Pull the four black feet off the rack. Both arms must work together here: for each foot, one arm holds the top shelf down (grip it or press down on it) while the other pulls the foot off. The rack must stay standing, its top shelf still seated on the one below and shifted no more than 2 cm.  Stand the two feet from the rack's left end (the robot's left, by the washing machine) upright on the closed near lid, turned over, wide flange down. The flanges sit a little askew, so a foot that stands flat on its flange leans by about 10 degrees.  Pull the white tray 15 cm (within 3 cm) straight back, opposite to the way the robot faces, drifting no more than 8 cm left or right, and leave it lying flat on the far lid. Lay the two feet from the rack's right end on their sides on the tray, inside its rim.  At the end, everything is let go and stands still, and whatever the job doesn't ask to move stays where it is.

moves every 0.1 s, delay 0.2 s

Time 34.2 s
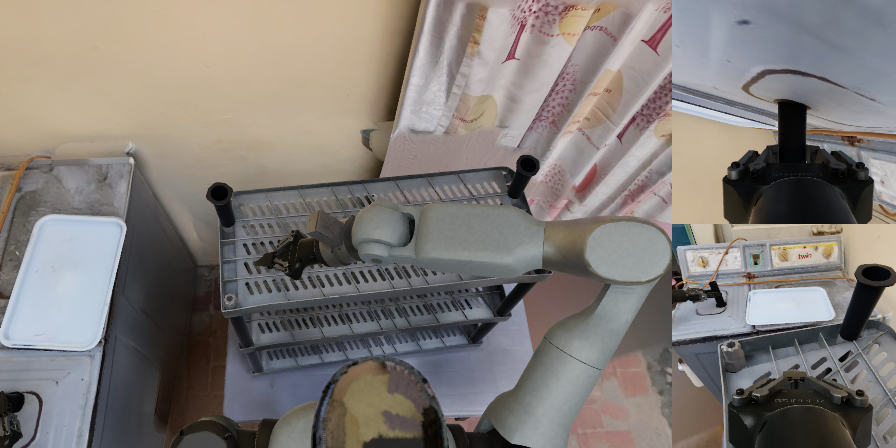C563 R466741351424564509513501599000e606663324 L325800297459526588414521454032e416725189

R499501513 L500500501500500500508
R499502514
R499502514
R499502513e493497502 L500495498500500500505
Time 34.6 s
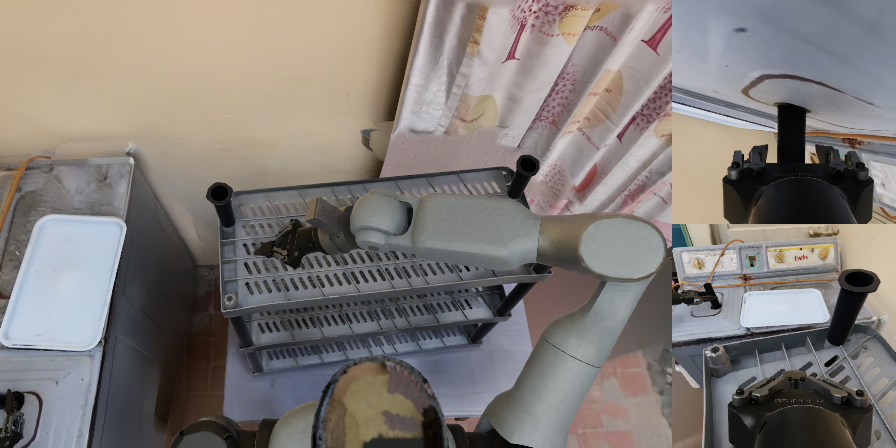C563 R465741356424564509513500599000e605664325 L325800297460526588413521454058e416725189

R499502513e492497502 L500491495500500500505
R498501513 L500487493
R498501514 L500488493
R498502511 L500488494
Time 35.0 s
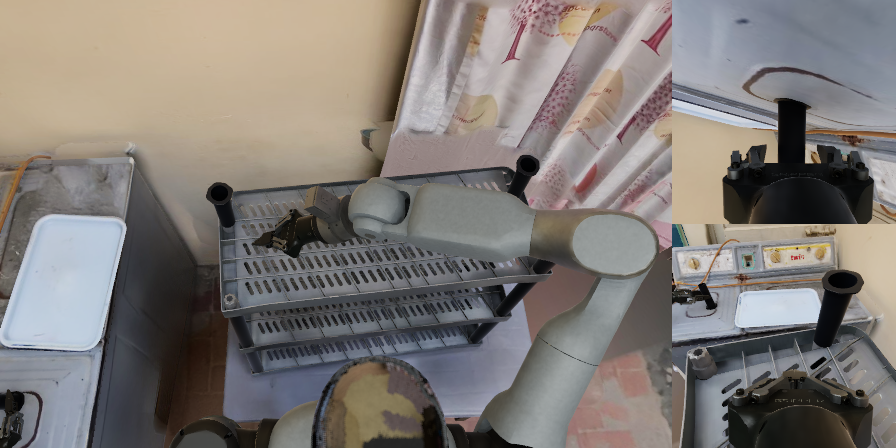C563 R465741362424564509513501599000e602663326 L325798296460527588413520455063e416724188

R499503509 L501489494e509498494
R499502504 L500492495e509501495
R499502503 L500492496
R499502503 L501491497
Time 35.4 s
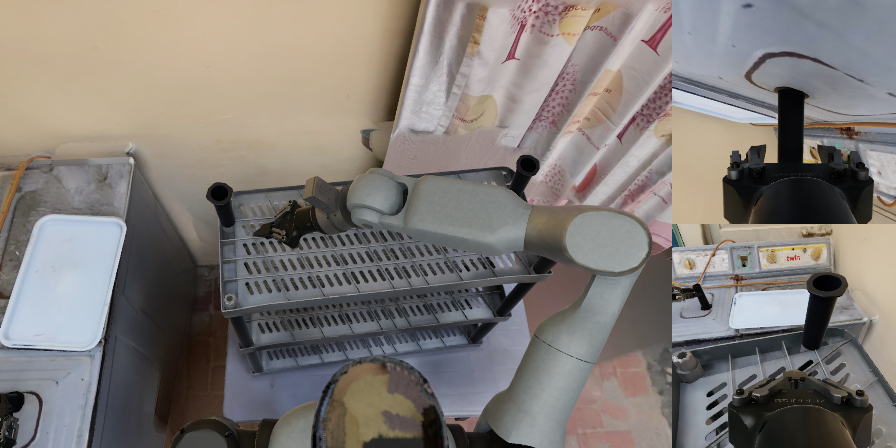C563 R464741366424564510513500599000e601664327 L325795293460527588413521454063e418721186

R499503503 L500492495
R499503503 L500492496
R499502502 L500493496
R499502502 L500493496e508503496
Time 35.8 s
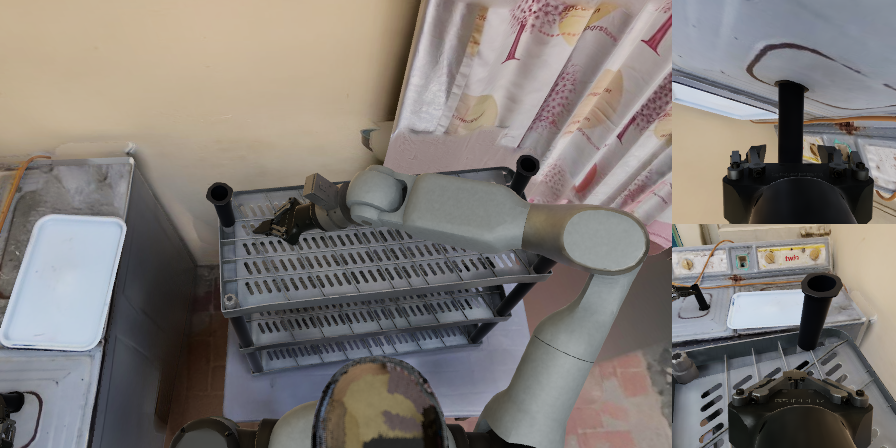C563 R464741367424564510513501599000e600664328 L326792292460527588413520455063e420720185

R499502502 L500493496e509504496
R500503501 L500495499
R500503502 L500496500
R499503503 L500497499
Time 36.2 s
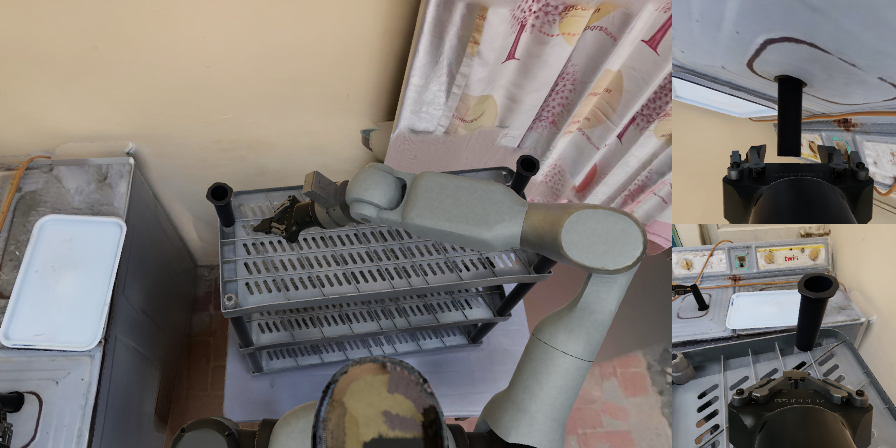C563 R464741368424564510513500599000e600665328 L326790290460527588413521454063e422720184

R499502503 L500497498
R499502503 L500497498
R499502503 L500496498e506504498
R499503503 L500496499e506505498
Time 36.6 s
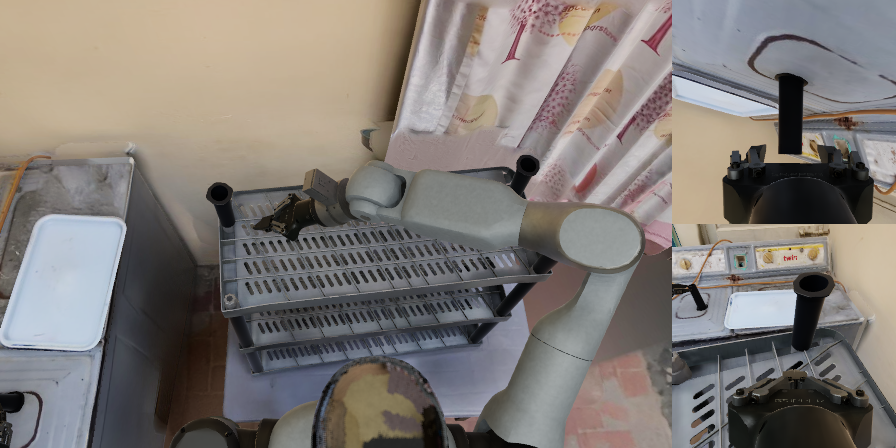C563 R464741370424564510513501599000e600665328 L326789290460527588413521455063e423720184

R499503503 L500496499
R499503503 L500496499
R499502503 L500497498
R498502503 L500497498
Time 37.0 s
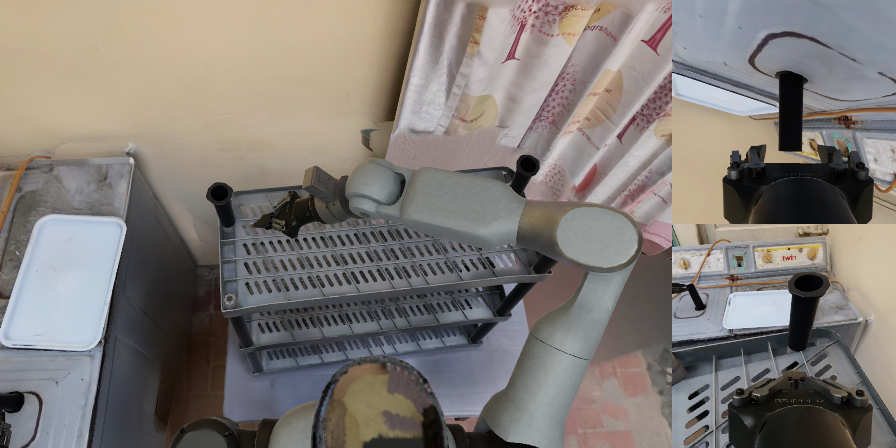C563 R464741371424564510513501599000e599665329 L326788290460527588413521455063e424721184

R498503504 L500497498
R499503503 L500497499
R500502501 L500497499
L499498499
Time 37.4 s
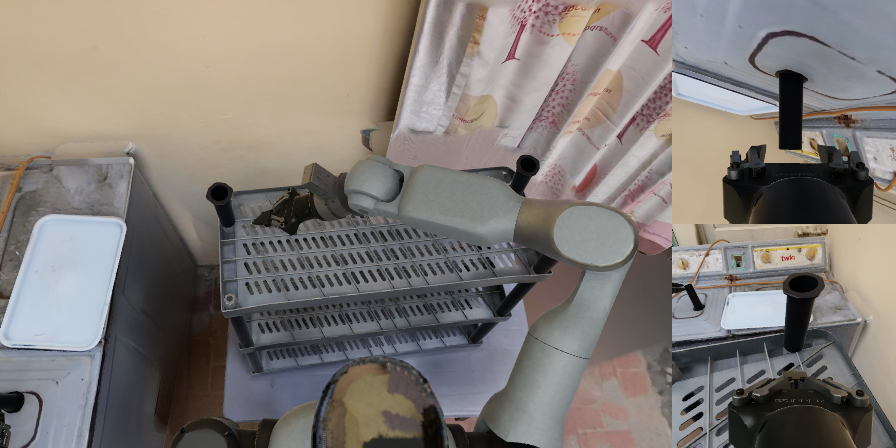C563 R463742373424564510513501599000e598666329 L326788289460527588413520455063e424721183

R499502499 L499498499
R499502499
R499502499
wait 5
L499499500501499500500e501501500
L496496501502497499500e501501500
L491492501503495497500e501501500
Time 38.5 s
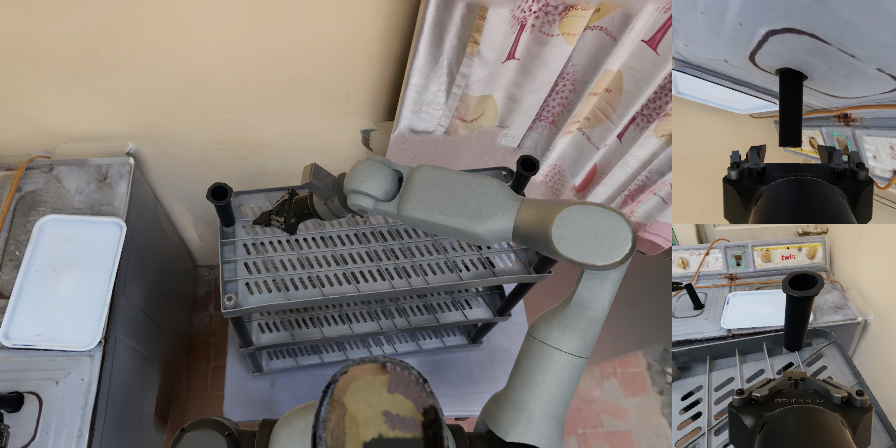C563 R463742373424564509513501599000e598666330 L326787289460526588413521454063e425721183

L488488502505493496500e501502500
L484484502507491495500e502502499
L483483503508490492500e502502499
L482482503509488491500e502502499
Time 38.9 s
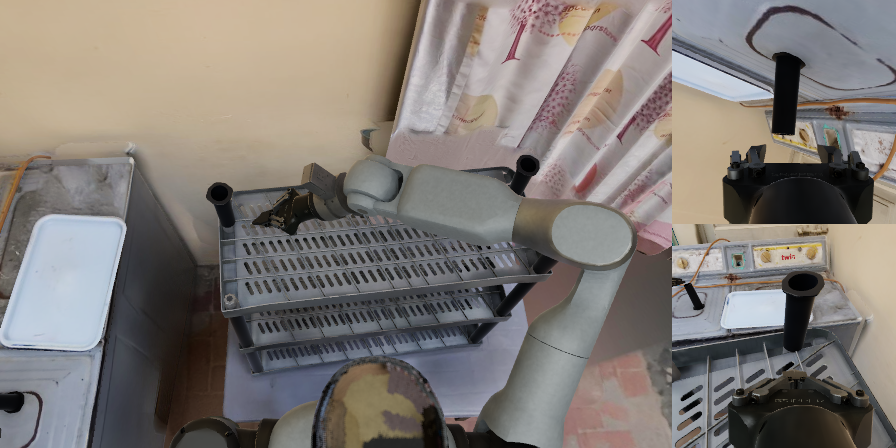C563 R463742373424564509513501599000e598666330 L322783289454523586419528449063e425721183

L483482502510488489500e503502499
L487484503511488487500e503503499
L488485503511488485500e504503499
L494489505511489483500e504503499
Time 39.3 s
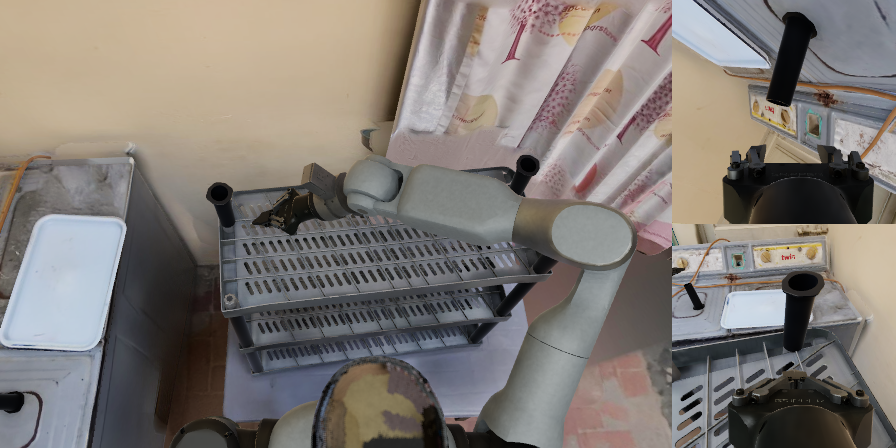C563 R463742373424564509513501599000e598666330 L314776289442519579435547441063e426722183

L498491507511490481500e504503499
L505495511511492479500e504503499
L512496515511494479500e504503499
L520498518510496478500e504503499
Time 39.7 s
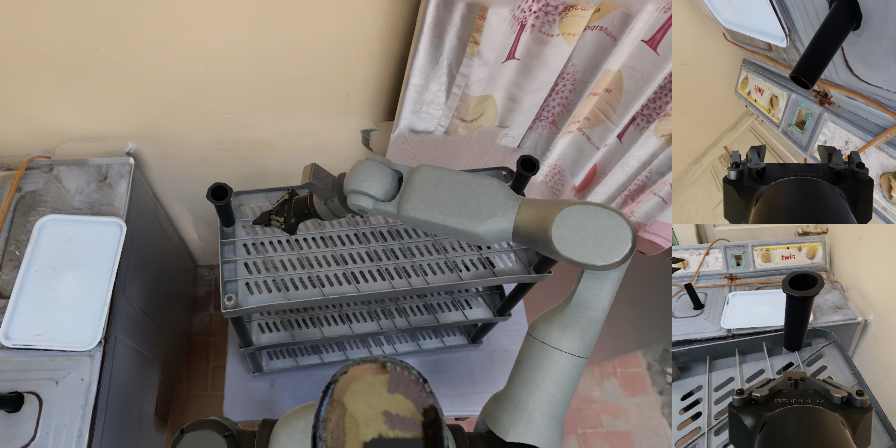C563 R463742373424564509513501599000e598666330 L311773290435524572461571442063e428723182

L528498523510499477500e504503499
L536497528510501477500e504503499
L544495530509504477500e504504499
L551492533508507477500e505504499
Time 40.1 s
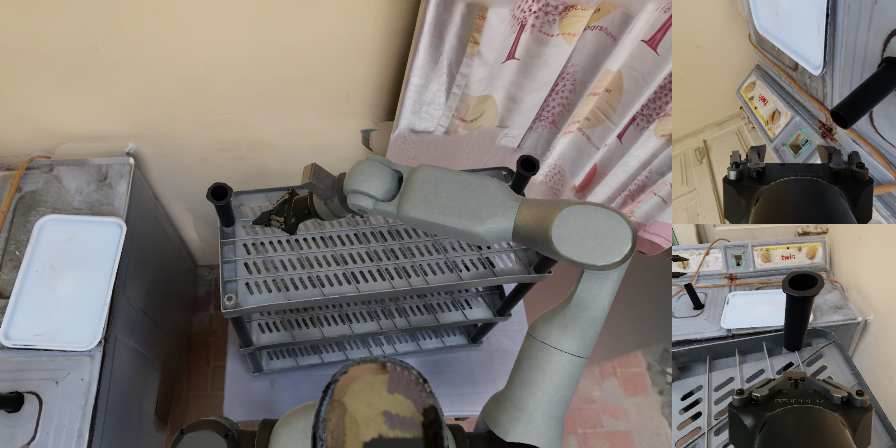C563 R463742373424564509513501599000e598666330 L320772298441533573492588453063e430724182

L555488533508508479500e504503499
L560485533508510480500e504503499
L564482530507512481500e504503499
L565478528506513483500e504503499
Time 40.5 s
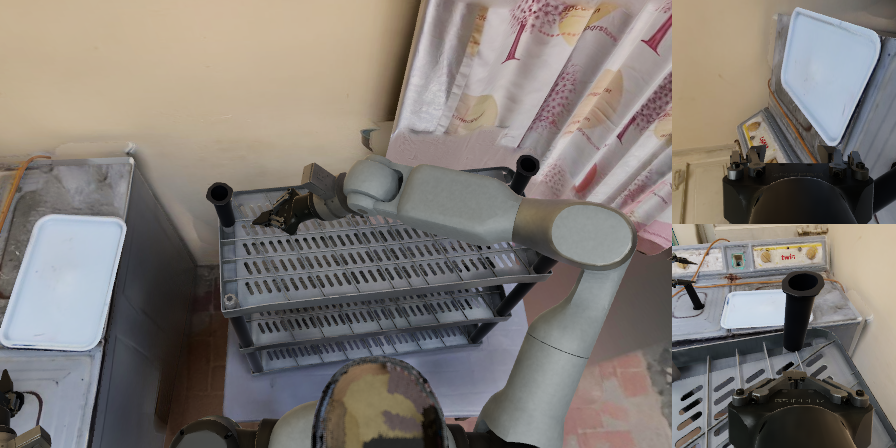C563 R463742373424564509513501599000e598666330 L341769311461540583519592465063e431725181

L565476524506514485500e504503499
L564474521506514487500e504503499
L561475516505514488500e503503499
L558475512504514490500e503503500
